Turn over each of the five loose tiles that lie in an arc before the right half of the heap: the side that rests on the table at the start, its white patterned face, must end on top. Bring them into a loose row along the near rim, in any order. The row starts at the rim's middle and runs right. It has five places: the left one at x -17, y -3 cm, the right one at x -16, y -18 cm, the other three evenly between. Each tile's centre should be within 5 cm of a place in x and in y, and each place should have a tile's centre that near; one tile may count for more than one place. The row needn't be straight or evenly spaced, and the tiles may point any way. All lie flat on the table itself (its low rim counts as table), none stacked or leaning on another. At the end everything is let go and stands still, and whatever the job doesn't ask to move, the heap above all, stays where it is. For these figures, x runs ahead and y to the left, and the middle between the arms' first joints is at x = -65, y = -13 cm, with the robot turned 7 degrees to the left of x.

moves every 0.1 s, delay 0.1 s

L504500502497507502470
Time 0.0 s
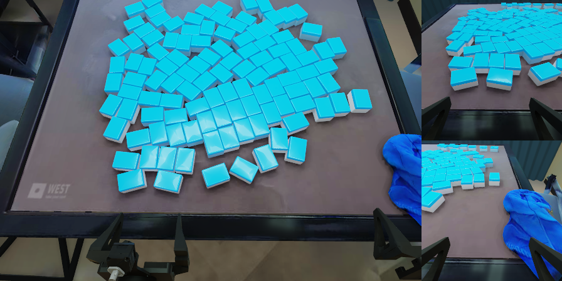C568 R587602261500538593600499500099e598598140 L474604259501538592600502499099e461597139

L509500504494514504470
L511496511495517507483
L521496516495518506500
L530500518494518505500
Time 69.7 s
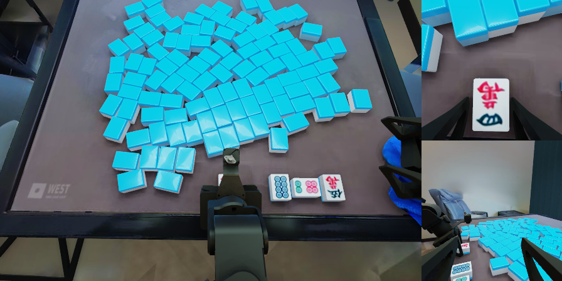C568 R567577283408474529530500595079e630557206 L509617272499587550600500501052e449564212

L500494504
L500495503
L501495503
L502483505
L502471508
L513465516504501500500
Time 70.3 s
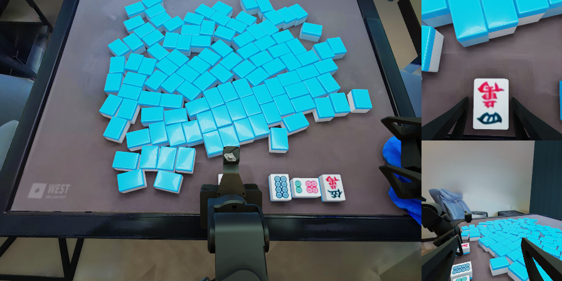C568 R567577283408474529530500595079e630557206 L509615273499588548600500501053e450563214

L521469521505502500500
L530486521505503500500
L535498521505502500500
L530505521504500500500
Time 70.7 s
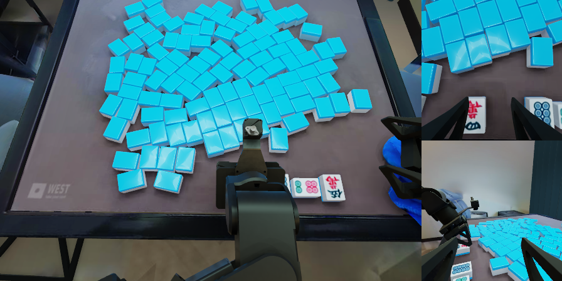C568 R567577283408474529530500595079e630557206 L518604281501584554600499499053e455557220

L518505516
L517504517503499501500
L520501521505500500500
L524500520504500500500
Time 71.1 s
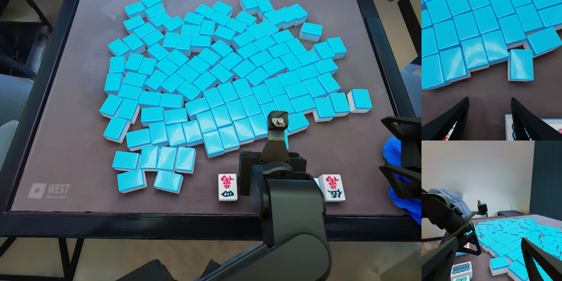C568 R567577283408474529530500595079e630557206 L527607287502581559600500497053e465558222

L520499517503500500500
L510499513
L506501511502498500500
L507502510e512504498
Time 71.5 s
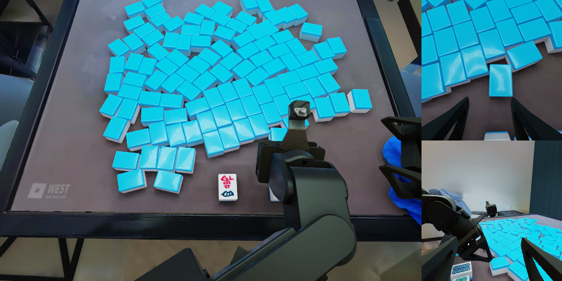C568 R567577283408474529530500595079e630557206 L534606293502578562600501496053e474558223

L510504507
L508505504500500499500
L505507503
L504506503
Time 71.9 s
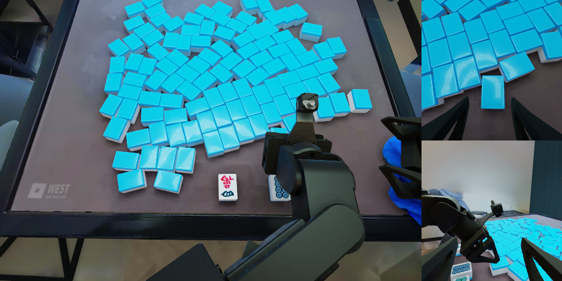C568 R567577283408474529530500595079e630557206 L537606296503576565600501495053e478558223

L504508501
L504508499
L501507499
L500507497
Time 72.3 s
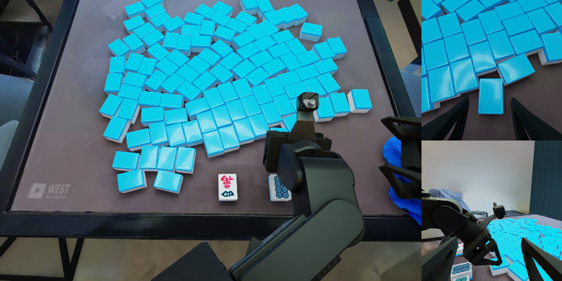C568 R567577283408474529530500595079e630557206 L538607298502576565600501495053e479558223

L502505497
L502505497
L502504497
L502505497
L502504497
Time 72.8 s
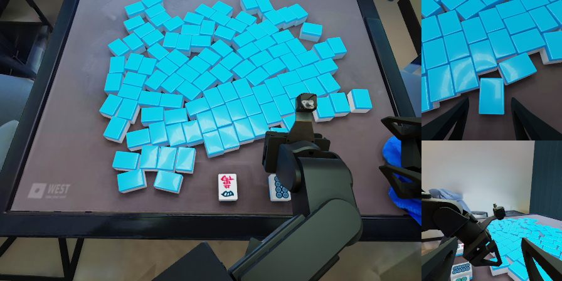C568 R567577283408474529530500595079e630557206 L538608297502576565600501496053e480559223

L501502499
hold
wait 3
L500505501
L500510501
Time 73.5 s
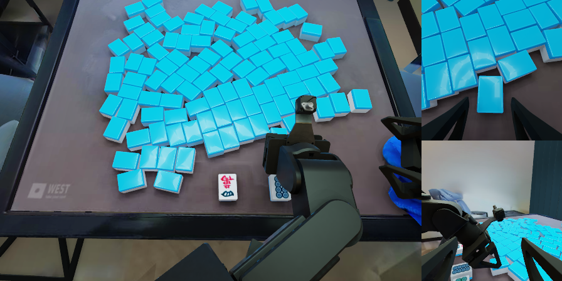C568 R567577283408474529530500595079e630557206 L539609297503577564600500496053e480559223

L499513500
L498512499
L498509501
L499508501
